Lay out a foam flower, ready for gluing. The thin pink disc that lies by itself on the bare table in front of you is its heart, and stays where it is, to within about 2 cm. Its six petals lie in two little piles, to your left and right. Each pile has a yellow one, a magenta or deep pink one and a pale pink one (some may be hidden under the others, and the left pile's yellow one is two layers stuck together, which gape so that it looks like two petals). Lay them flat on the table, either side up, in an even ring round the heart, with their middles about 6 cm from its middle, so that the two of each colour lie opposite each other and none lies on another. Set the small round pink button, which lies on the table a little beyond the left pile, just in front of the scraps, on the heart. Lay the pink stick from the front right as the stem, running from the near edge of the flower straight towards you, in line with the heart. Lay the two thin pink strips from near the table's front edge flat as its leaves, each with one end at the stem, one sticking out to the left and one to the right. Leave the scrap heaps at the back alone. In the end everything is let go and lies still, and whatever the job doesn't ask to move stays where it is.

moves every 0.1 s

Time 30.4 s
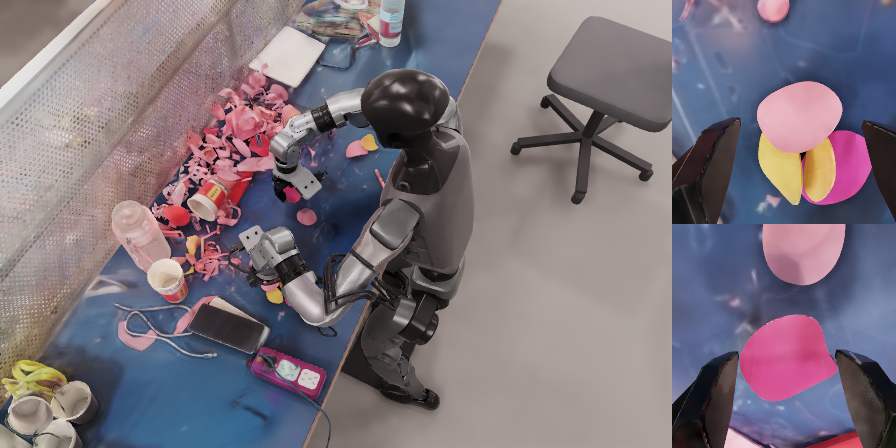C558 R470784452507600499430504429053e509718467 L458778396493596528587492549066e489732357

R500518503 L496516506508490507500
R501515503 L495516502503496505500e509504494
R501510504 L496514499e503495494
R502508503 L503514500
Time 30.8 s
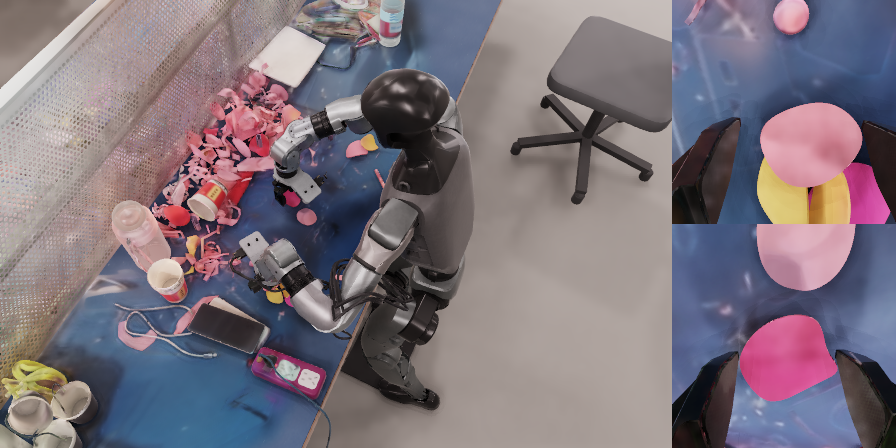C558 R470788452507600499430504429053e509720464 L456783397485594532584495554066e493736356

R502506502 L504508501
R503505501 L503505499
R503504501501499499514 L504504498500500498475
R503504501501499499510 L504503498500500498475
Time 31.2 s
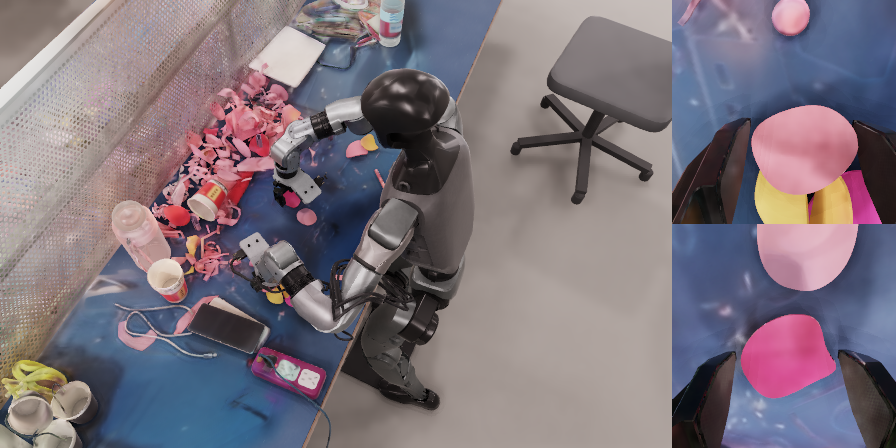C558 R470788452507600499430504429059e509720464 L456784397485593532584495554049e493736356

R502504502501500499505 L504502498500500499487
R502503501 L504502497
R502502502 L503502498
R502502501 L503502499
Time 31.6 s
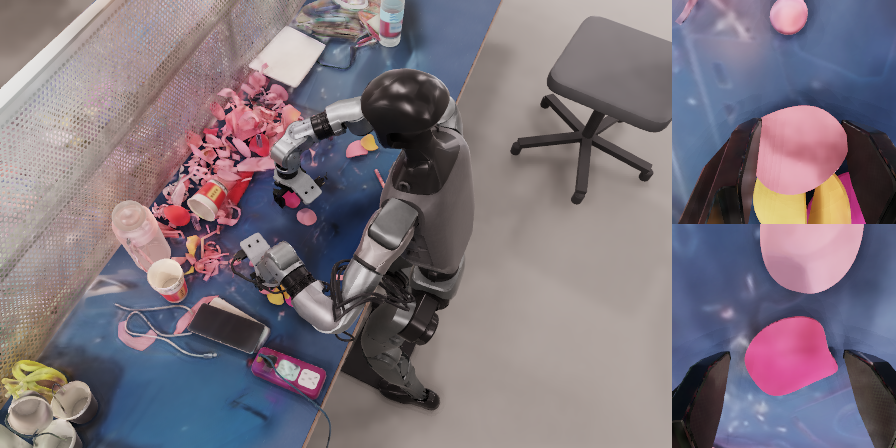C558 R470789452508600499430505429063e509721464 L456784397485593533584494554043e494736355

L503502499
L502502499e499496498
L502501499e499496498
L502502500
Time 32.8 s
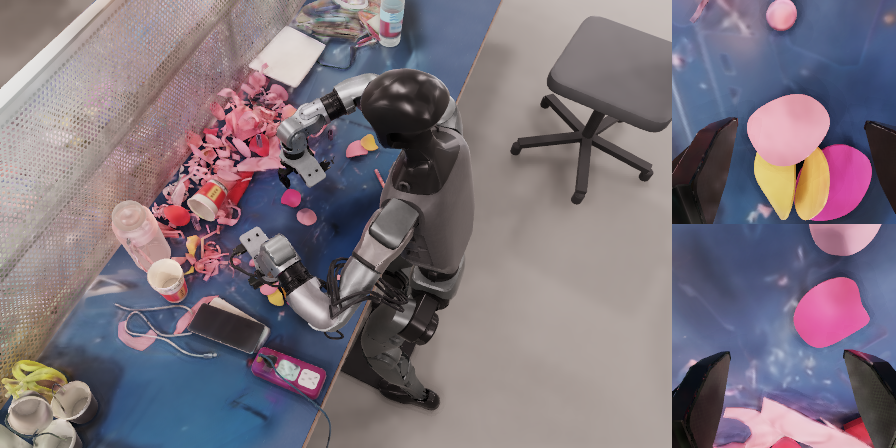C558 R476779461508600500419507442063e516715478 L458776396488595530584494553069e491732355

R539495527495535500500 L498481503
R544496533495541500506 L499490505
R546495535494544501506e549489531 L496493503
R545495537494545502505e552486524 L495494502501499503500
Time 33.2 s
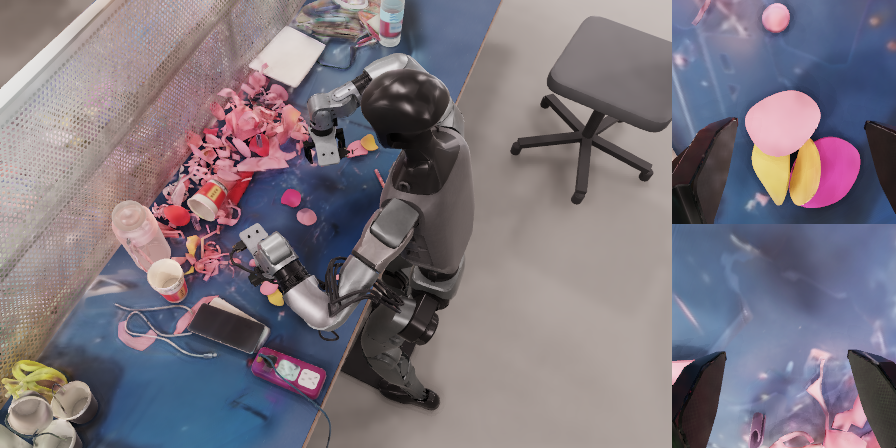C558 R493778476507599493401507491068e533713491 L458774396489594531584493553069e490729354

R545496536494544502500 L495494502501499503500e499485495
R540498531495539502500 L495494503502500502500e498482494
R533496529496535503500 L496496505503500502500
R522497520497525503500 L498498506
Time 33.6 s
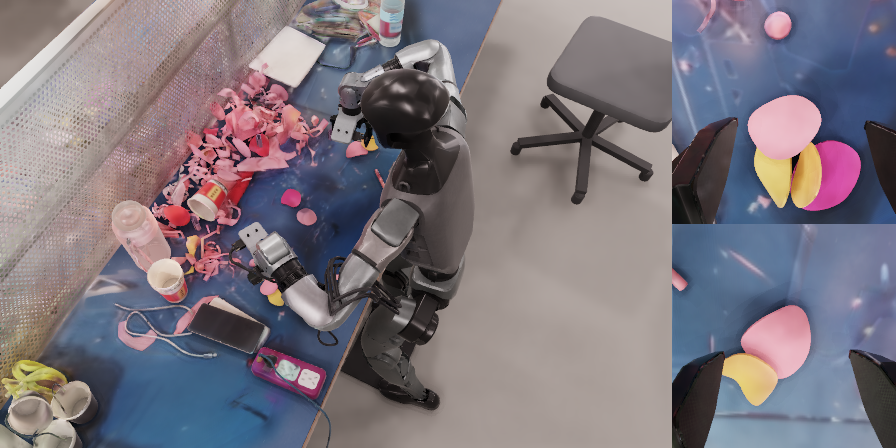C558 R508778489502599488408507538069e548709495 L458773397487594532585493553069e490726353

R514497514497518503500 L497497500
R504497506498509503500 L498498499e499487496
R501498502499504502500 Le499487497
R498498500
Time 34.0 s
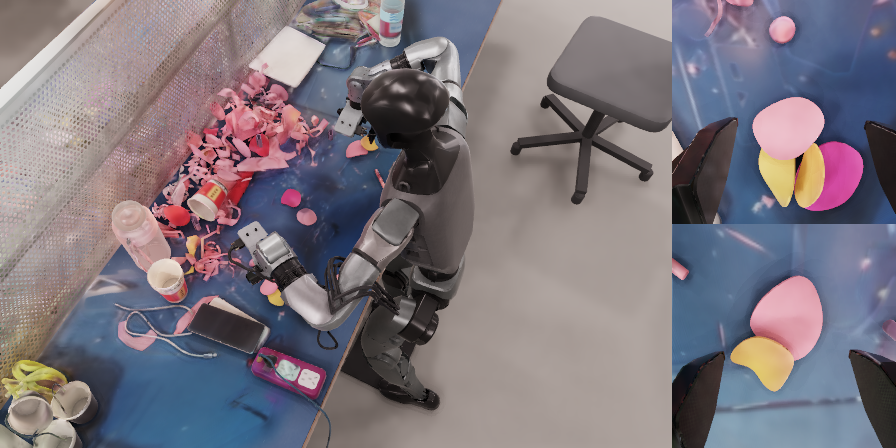C558 R511778492499599486412506548069e552707495 L457772397486594532585494553069e490723352

R499498500
hold
hold
hold
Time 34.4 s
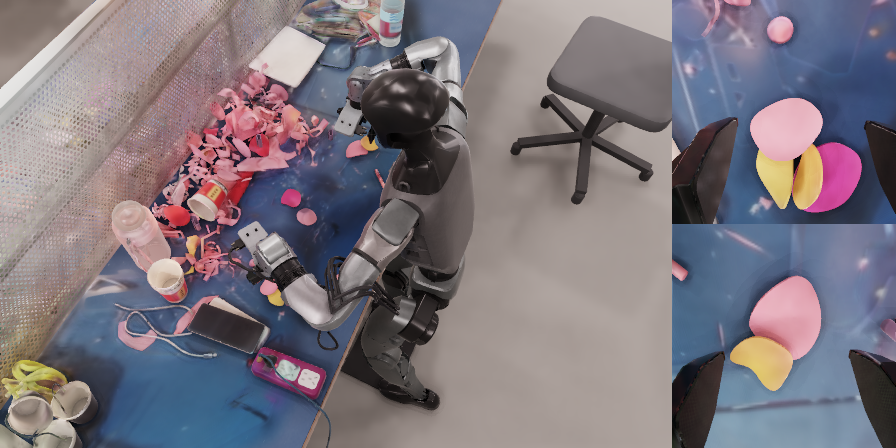C558 R510778492498599486413505548069e552707495 L457772397486594532585494553069e490723352

hold
hold
hold
R503500502500507501494
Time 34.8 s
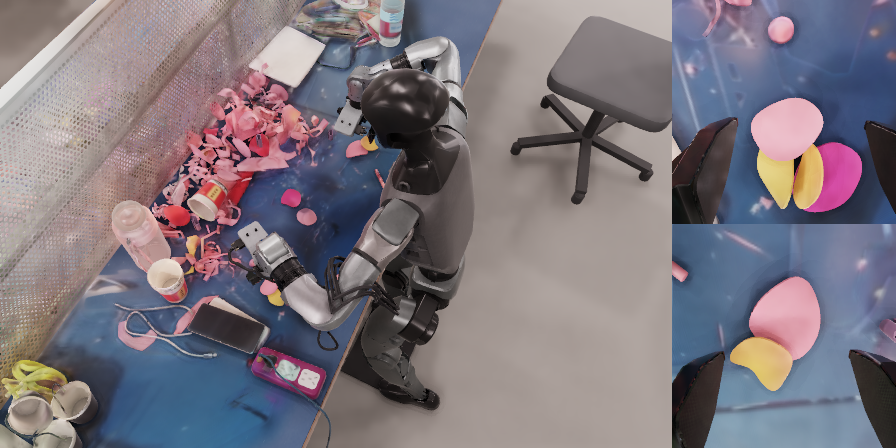C558 R510777492498599486413505549068e553707495 L457772397486594532584494553069e490723352

R506500503500514501494
R512500505501526502500
R515500507502533503500
R517505507503537503500
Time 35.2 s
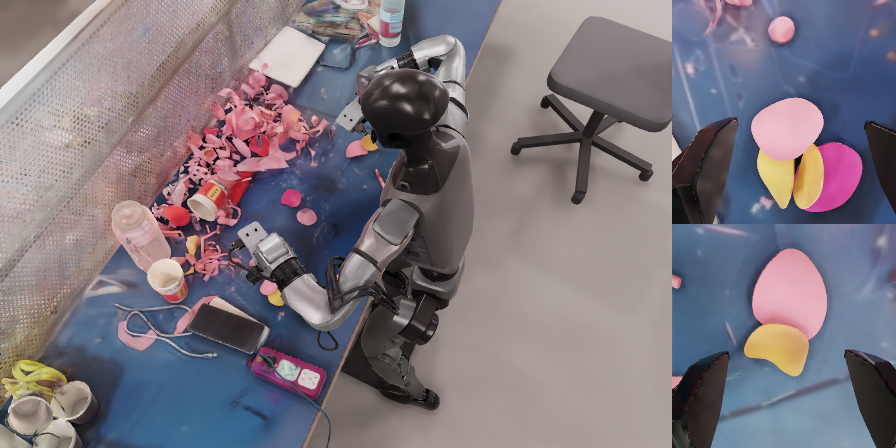C558 R514778495491599490433501574064e556706495 L457772397486594532584494553069e490723352

R515510506503535503500
R510518504502525501500
R506523503501515501500
R501523502501507501500
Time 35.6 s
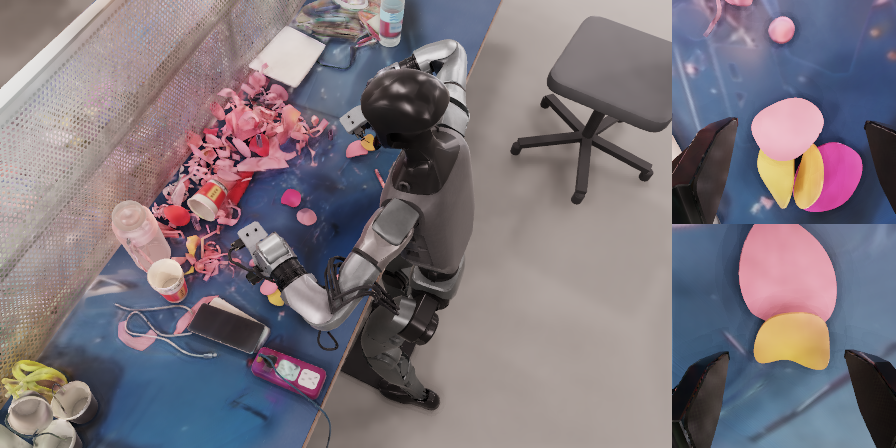C558 R518785496488599496456498590064e557709495 L457772397486594532584494553069e490723352

R500520502501503500500e499518500
R498514501e499515499
R498509505
R498503505
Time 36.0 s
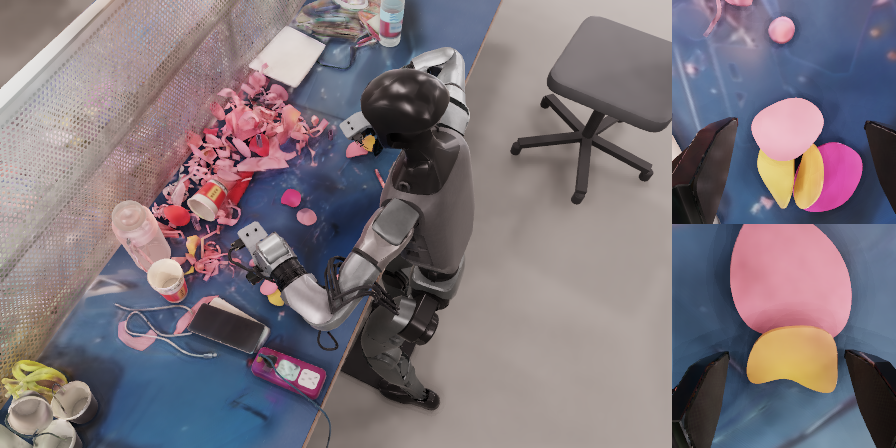C558 R518789495488599495458499591064e557713495 L457772397486594532584494553069e490723352

R499502503
R499501502501500501474
R499501502501500501474
R499501501501499500486
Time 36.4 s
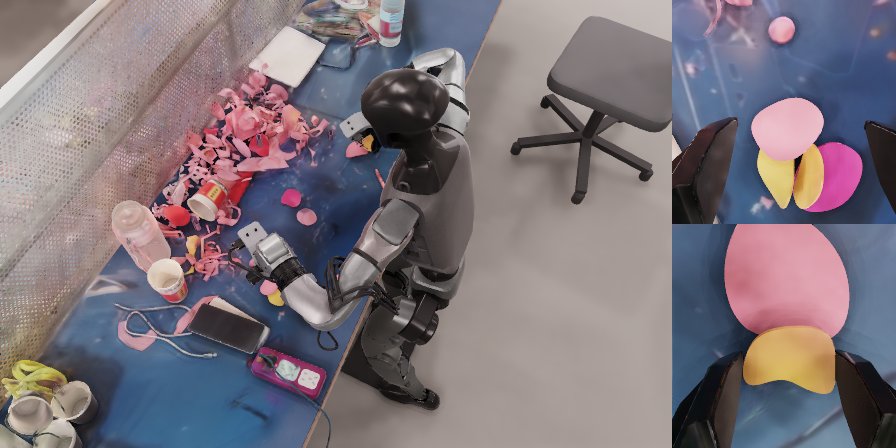C558 R518790496487599496458498591048e557714495 L457772397486594532584494553069e490723352

R500501501501499500490
R500501501501499500490
R501501501500500500490
R501493500
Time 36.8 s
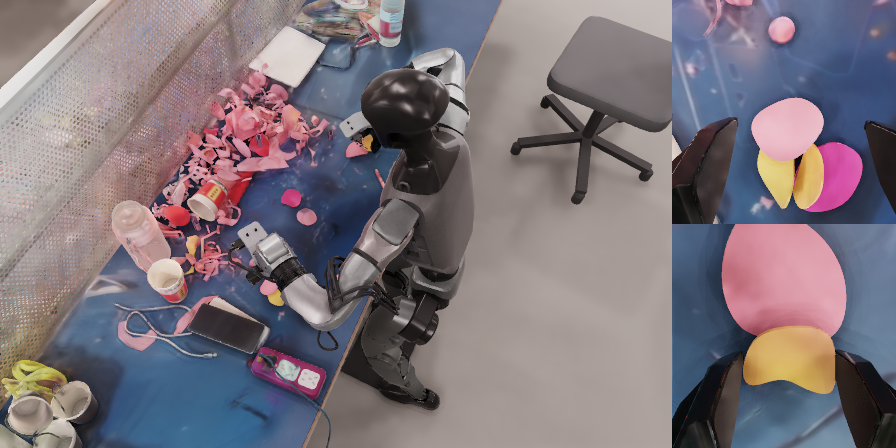C558 R517790496487599496458498591048e557714495 L457772397486594532584494553069e490723352

R501486500
R500475498500499500490
R497468493499498500490
R492473480499490500490
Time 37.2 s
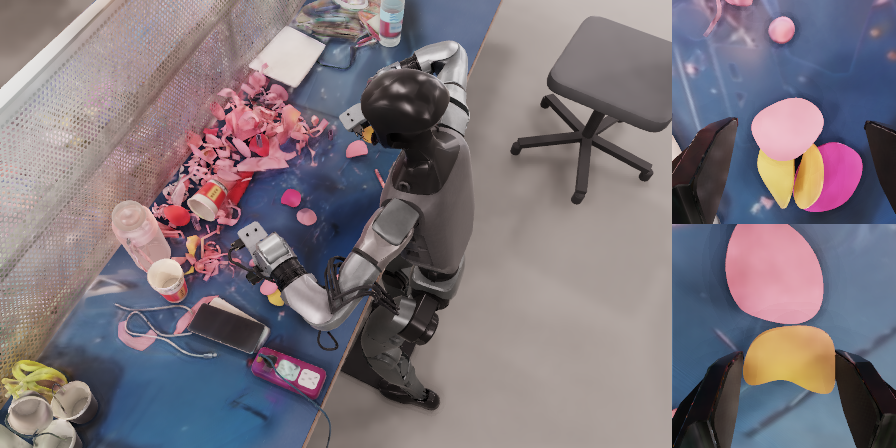C558 R517781496487599498455496589048e557709495 L457772397486594532584494553069e490723352

R488481469500483499490
R482491454501473498490
R479497447503466498490
R477500440504461498490
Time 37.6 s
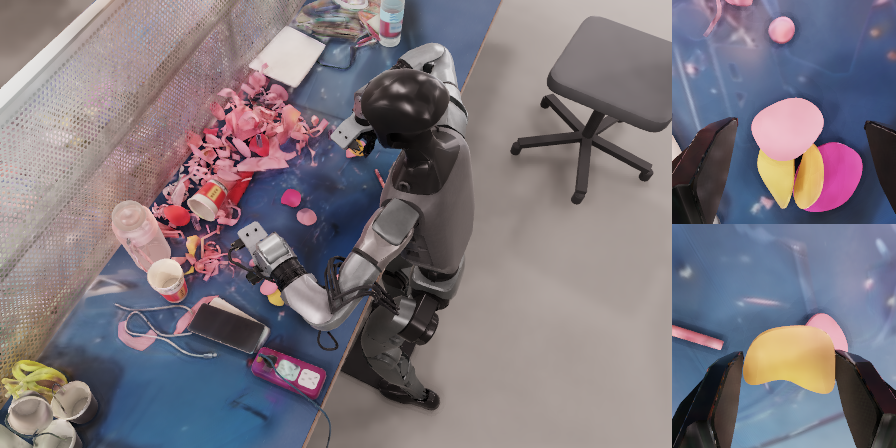C558 R508777478488599493427496569048e547711494 L457772397486594532584494553069e490723352

R477501438506459498490
R477501438506458498490
R478502441507459498490
R480503448506464499490
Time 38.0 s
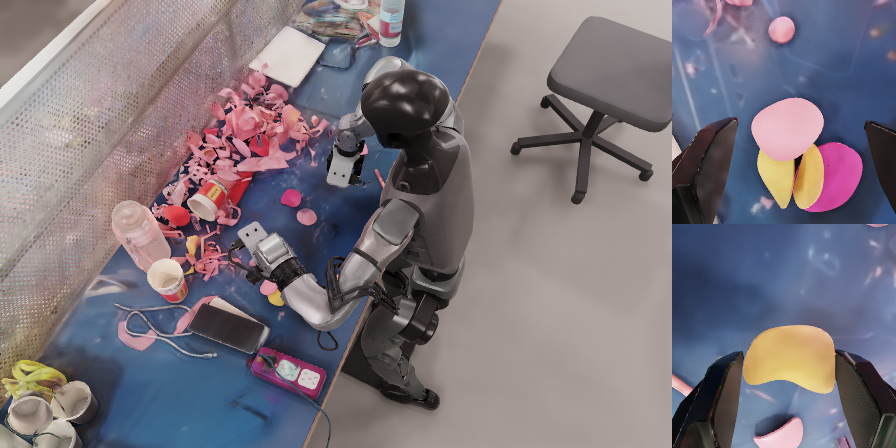C558 R500776457491599492404493527048e526714488 L457772397486594532584494553069e490723352

R481503453505468500490
R486502467503477500490
R488501477503483500490
R494501489502491500490
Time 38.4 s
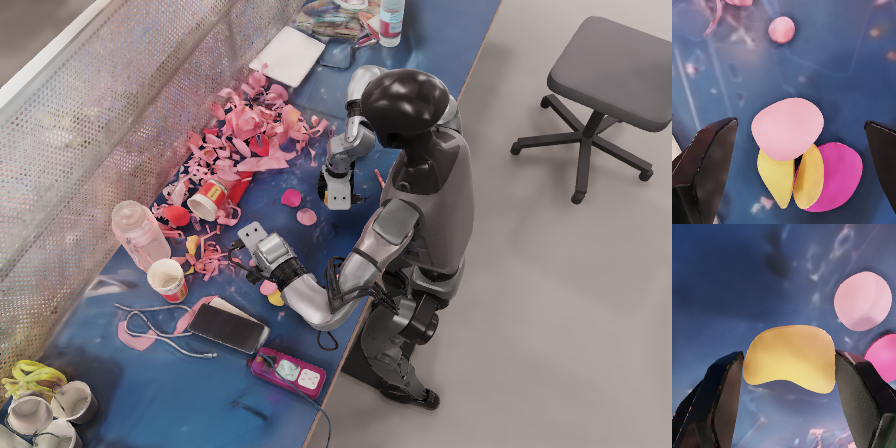C558 R495777442494600494400494493048e514711477 L457772397486594532584494553069e490723352

R496500495501496501490
hold
R498499499
R499499499
R499499499
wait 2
R499503498 L500500499501493501500
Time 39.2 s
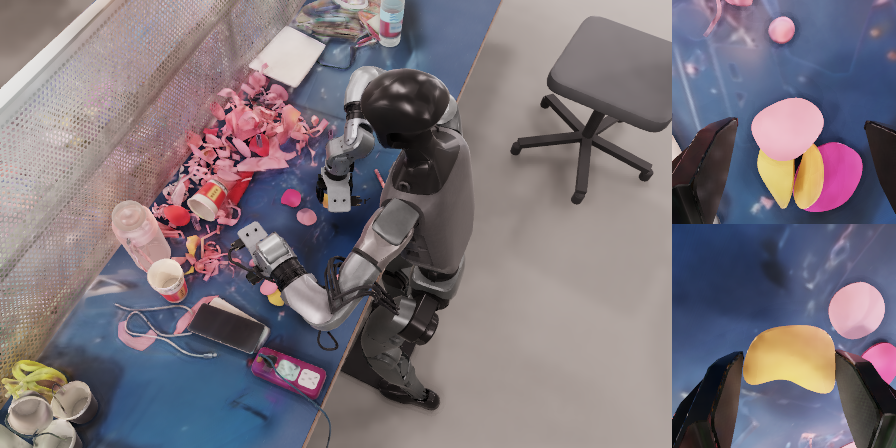C558 R494778442494600494401493491048e513711476 L457772397485594532584495554069e491723352

R498506498 L499500498503486503500
R499512499 L499499499506473506500
R499517500 L497497500508464510500
R500519500 L496498502509460512500
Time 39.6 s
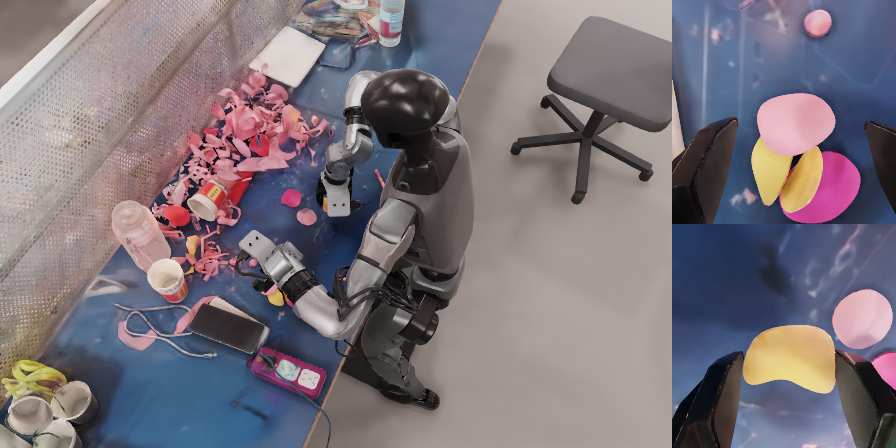C558 R494782441494600495401493491048e513714475 L457774394468591527562498579069e496728349

R500518501 L494499500507459513500
R500515501 L494510500505469510500
R500513500 L497520499503479507500
R500510500 L498525496499490505500
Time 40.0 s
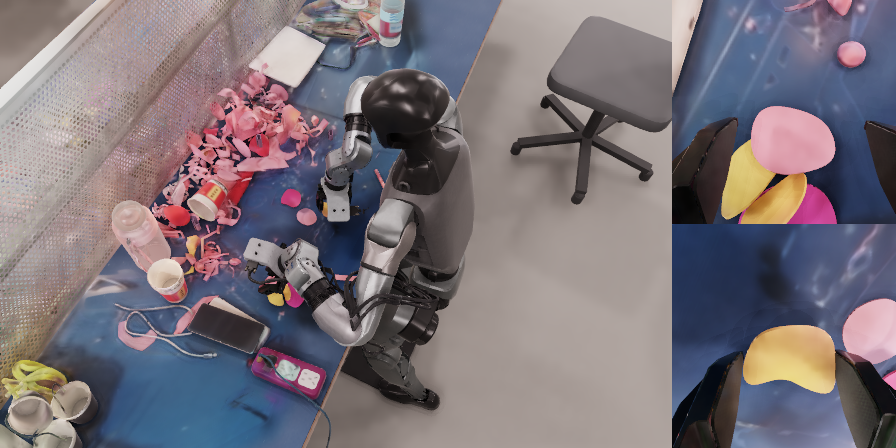C558 R494787441493600495401493491048e513717475 L456778394450585519531497595069e503738350

R501508500 L500525497498496503500
R501506500 L500519498
R501504500 L502514499
R501503500 L502508500
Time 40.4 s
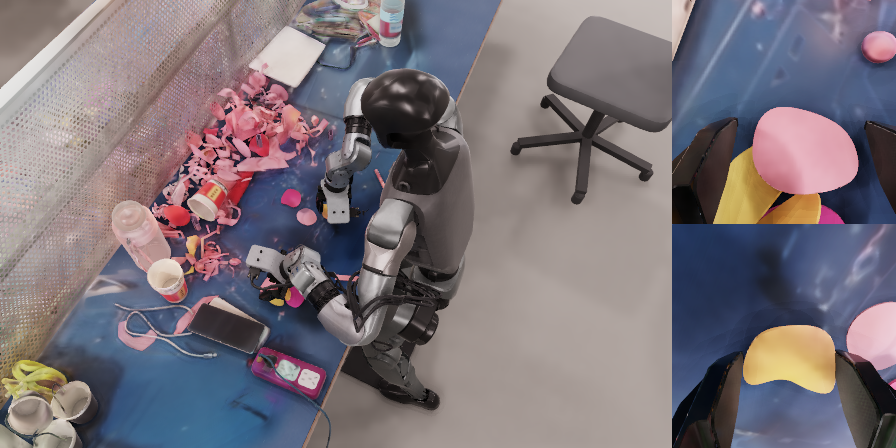C558 R494788441493600495401493491048e513718474 L455784393448584516529500596069e506741351

R501502499 L503505501
R501502500 L503504501
R501501500 L503502502
R502501500 L503502501
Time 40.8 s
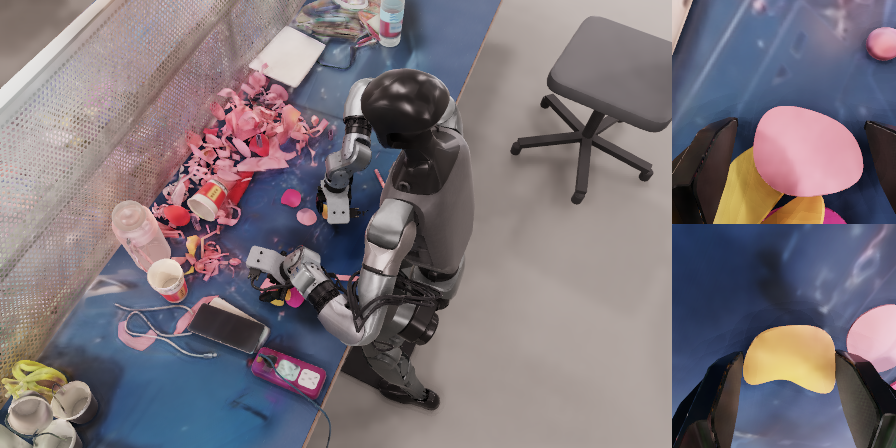C558 R494788441493600495401493491048e513718474 L455784393448584515529500596069e506741351

L503502502
L503501501
L503501501
L502501501
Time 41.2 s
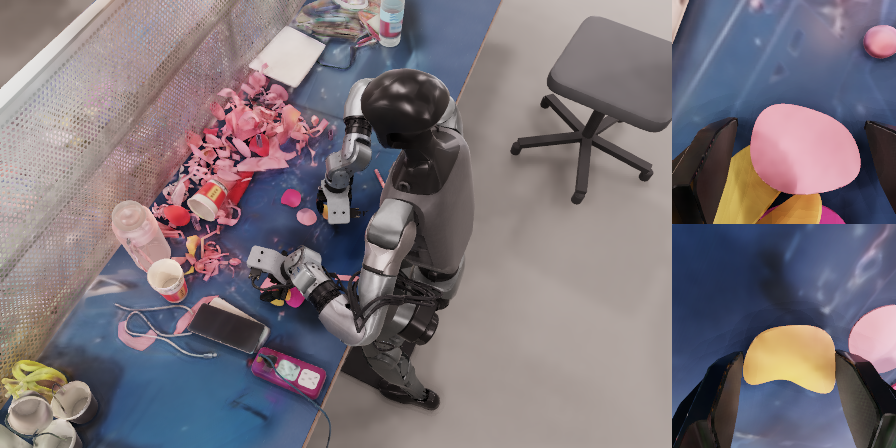C558 R494789441493600495401493491048e513718474 L456784393448584516529500596069e506741351

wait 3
L501502500
L501502500
R500500500500500500514 L501502500500501499471
R500500500500500500509 L501502500501501499471
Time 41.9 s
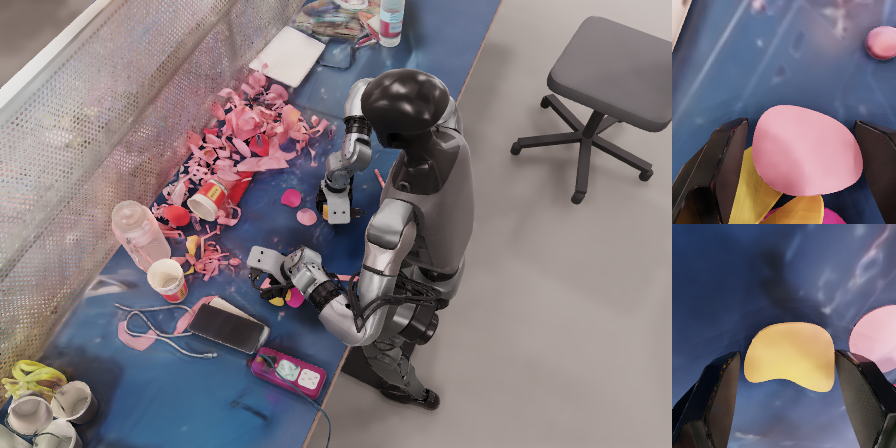C558 R494789441493600495401493491051e513718474 L455784393447584515529501596058e506742351

R500500500500500500505 L502502501501501499483
L502502500500500499491
L501501500500500499491
L502502500500500499491
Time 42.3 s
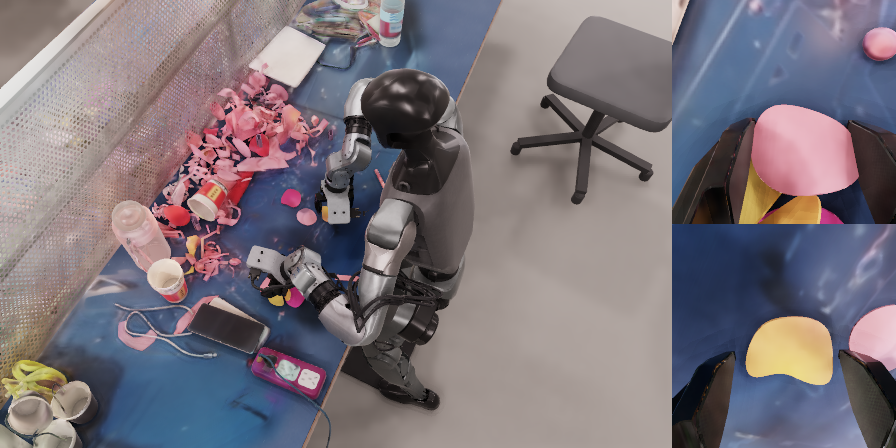C558 R494789441493600495401493491057e513718474 L455784393448584516529500596050e506741351

L502502499
L502502499
L502502500
hold
L502501500
L502502499
L502502500
L502501500
R500493500 L502495500
R500486499 L502490500
R501475502 L501479500
R503469504499502500500 L497469499
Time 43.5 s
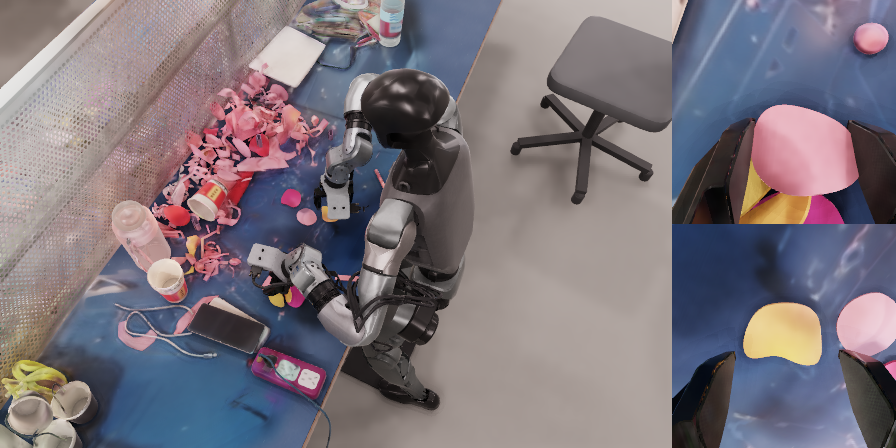C558 R493783442492600495401491491057e514714476 L457781393450585516530499596050e505740351

R508475519498506498500 L501468509500507503490
R513484531497510497500 L505471519500514504490
R518492548496514496507 L510481531501523505490
R523497554495516496507 L515491539501529506490
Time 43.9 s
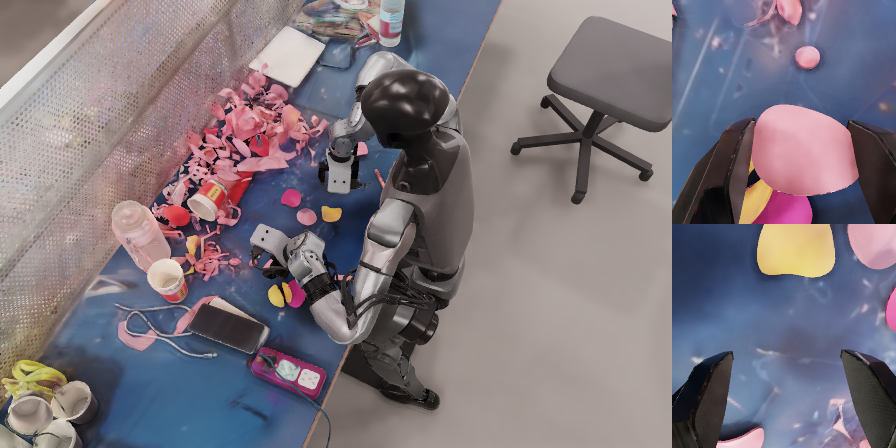C558 R498777458494600494401494509061e525708486 L459773402451583528548499588050e501738351

R525500562494518495508 L518497544501534507490e488509515
R524502562494517496505 L518499547501536508490
R520501560494516497505 L517500544501535507490
R518501556495514498500 L516501539500532507490
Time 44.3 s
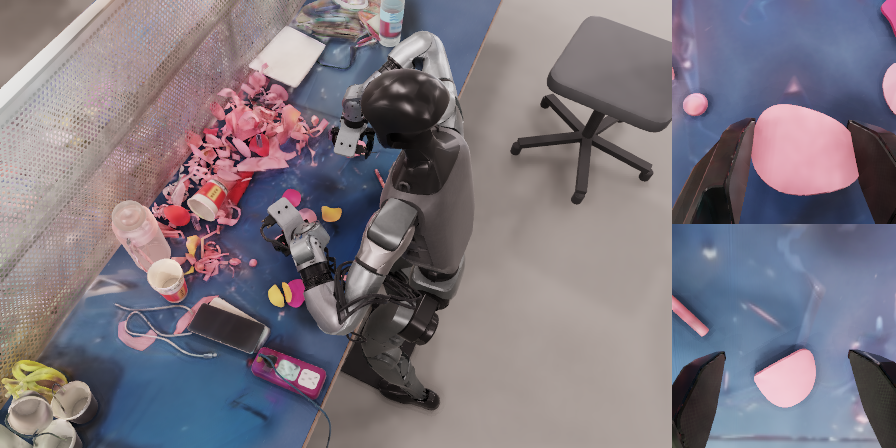C558 R507777480498599489406501533069e544703494 L466772420462578550580501560050e496740357

R512501542496510499500 L512501529500524505490
R508500532497507499500 L508501521501517504490
R503500517498504500500 L502500510500508503490
R501500509e505504501 L497499504500503503490
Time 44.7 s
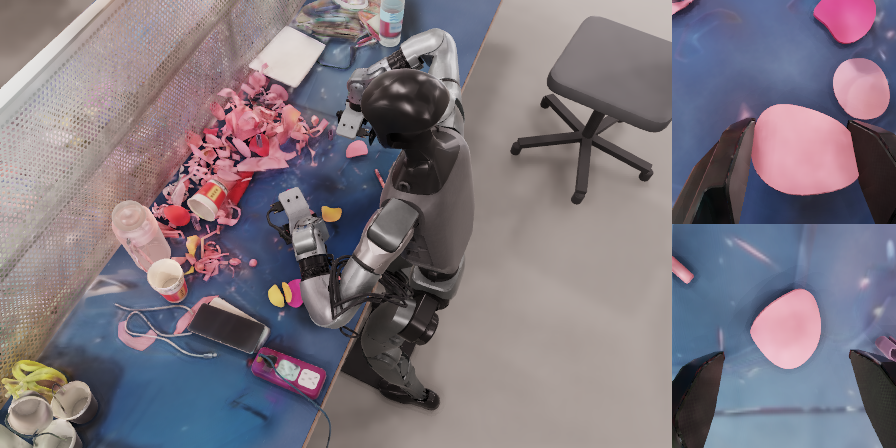C558 R510778490498599485409504540069e550702495 L469773427471577557591503542050e493741360

R500500503 L496497501
R497497503 L495497501
R496496504 L495496500
R498498503 L494496500
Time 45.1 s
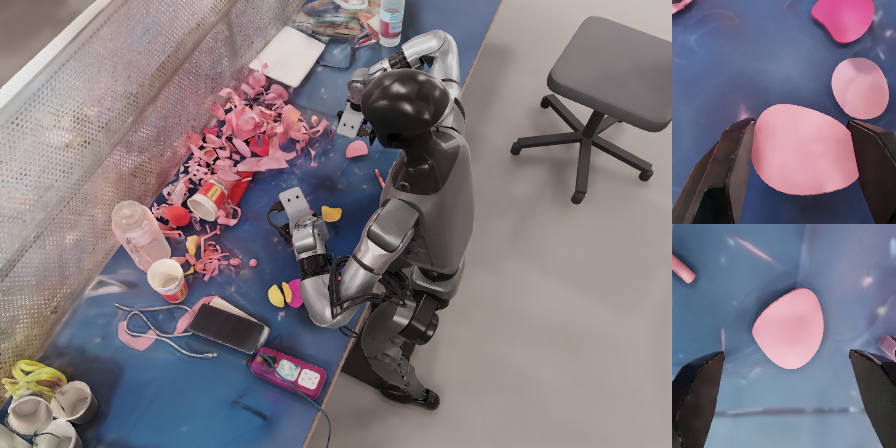C558 R510778490498599485409504541069e551703495 L469773427471577557591503542050e493741360

R499499502 L495496500
R499499502 L496497500
L498499500
hold
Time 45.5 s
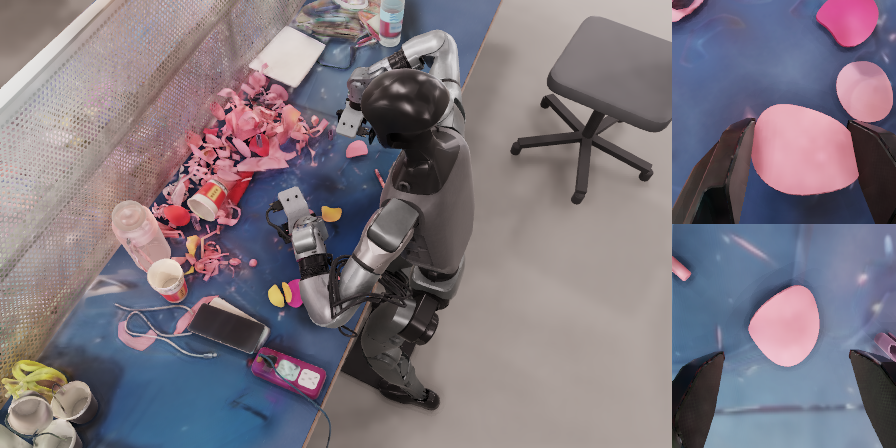C558 R510777491497599486409503541069e551703495 L468773427470577557591504542050e493741361

hold
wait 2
R502507500 L500505502500499500490
R502514500501500499500 L500510505500498501490
R501523500 L500518505
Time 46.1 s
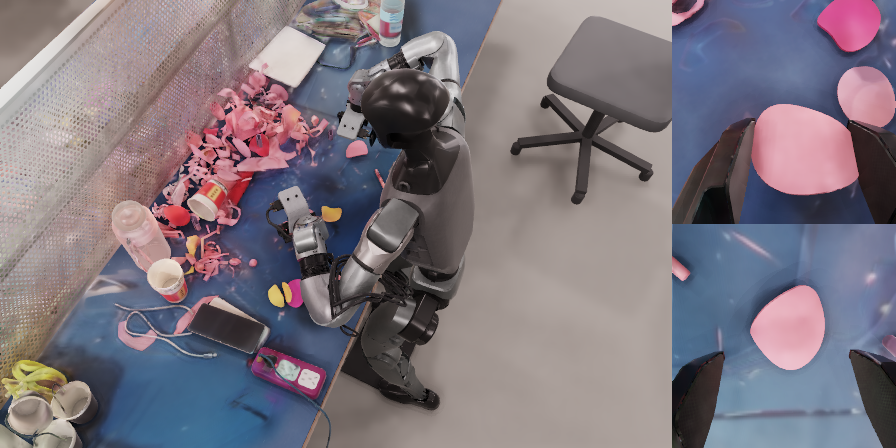C558 R510780490498599486409504541069e550704495 L468774428468576557590505543050e493742361

R501528500 L500524502
R501526501 L501523500
R500521501 L501519501
R500514501 L502513501
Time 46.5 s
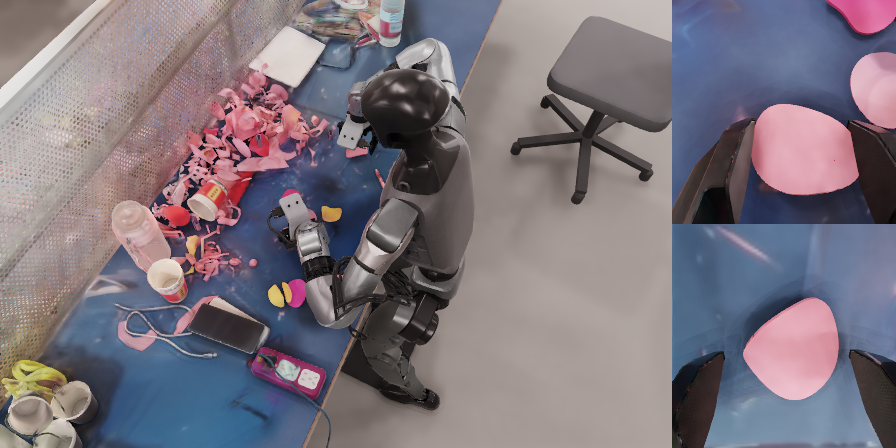C558 R511789491498599486409504541069e547708495 L468781428467576556590506544050e495744361

R501510500 L502510501
R501506499 L503506501
R501504499 L503504500
R501503499500499500472 L503503500500500499514
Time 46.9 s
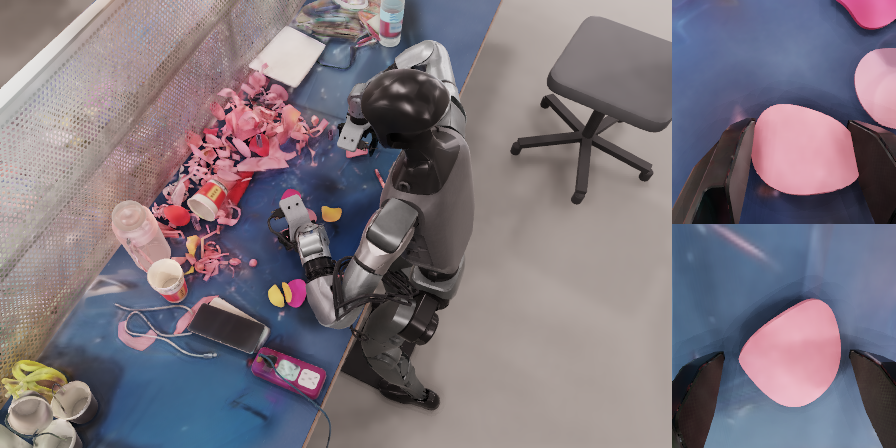C558 R511790491498599486409504541069e547709495 L467782428467576556589506544050e496744361

R501503498500499500472 L503503500500500499513
R502502497499499499484 L503502500500500499508
R502502498499500499491 L503502500
R502502498499500499491 L502502500
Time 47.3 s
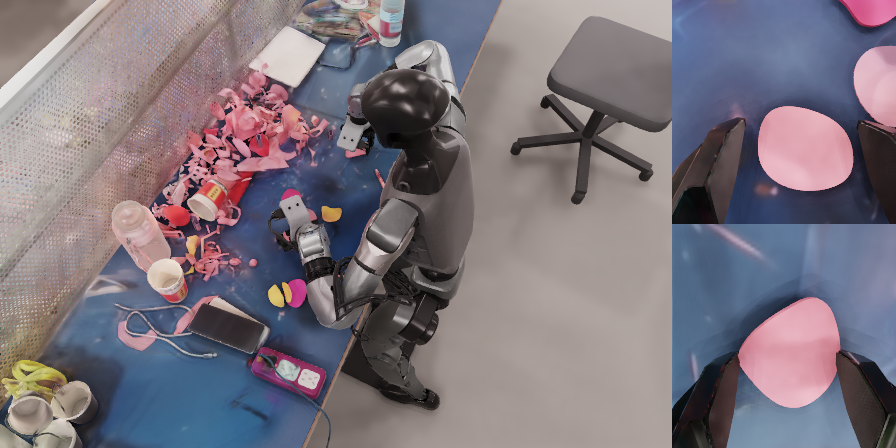C558 R510790491497599487409503541051e547709495 L468783428467576556589506544061e496744361

R502502497499500499491 L502501500
R502497497 L501494500
R502491498 L500485501
R501481498 L501475499500502500500
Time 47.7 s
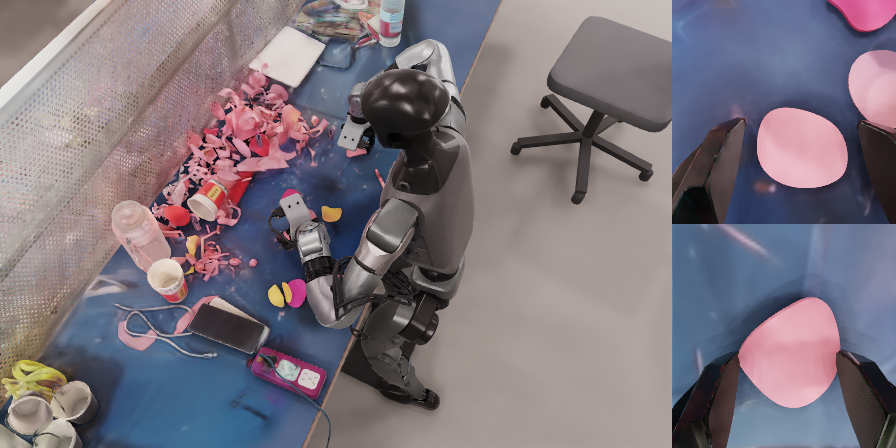C558 R511789492498599487409504541051e547708495 L468780428468576556590505544061e495743361

R499473499 L500469497499504500500
R494471491 L499476489496511498500
R490473483498502501490 L499484483494518496500e487474488
R482482472498504501490 L497493473491527495505
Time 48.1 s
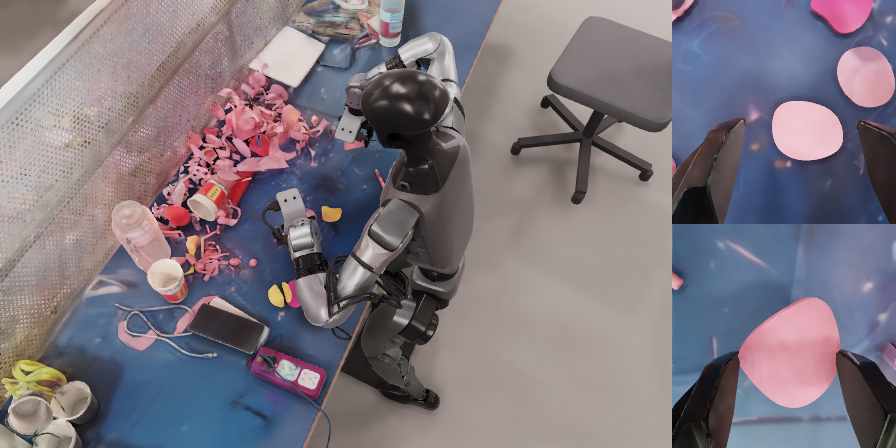C558 R508780488498599487409503542051e547705495 L468773424480580557596504529062e491736358

R477489465498506501490 L493496468490532496505
R472495457498507501490e468517496 L490498462487537498506
R470496455498508501490e463522492 L493500461486542498500
R467496454499509502490 L492501457485545500500
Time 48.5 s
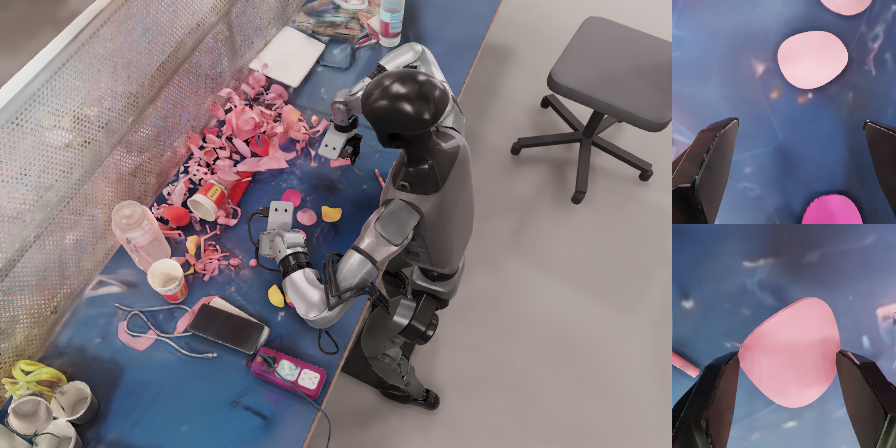C558 R499779472497599484412504546051e536710492 L466771413507588547599501483068e488721353

R466494456499509502490 L492502453484546501500
R470495461499509502490 L491502452483544504500
R472495467500509502490 L490501453484542506500
R479495476500507501490 L491500459487536507500
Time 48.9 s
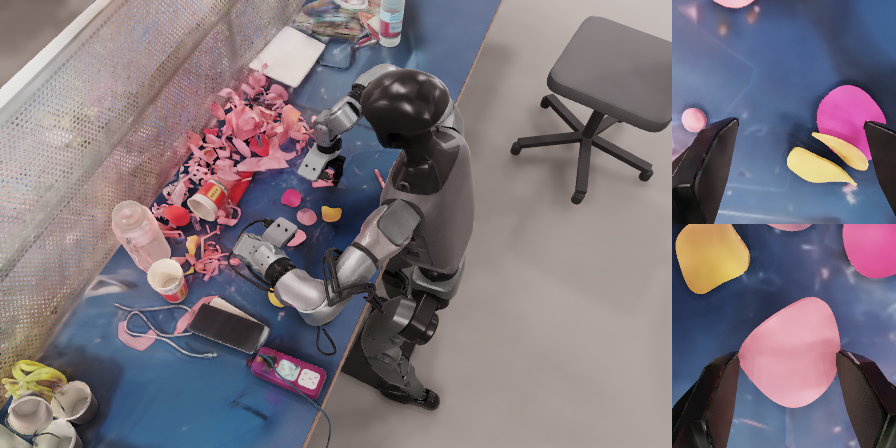C558 R489779457494598483415504553051e523717485 L465772399524595522576496435069e487718353

R484495483500505501490 L491499464489532508500
R491496493500503501490 L492498473492523507500
R495496496 L493498481495516505500
R497495498 L494497490497507503500
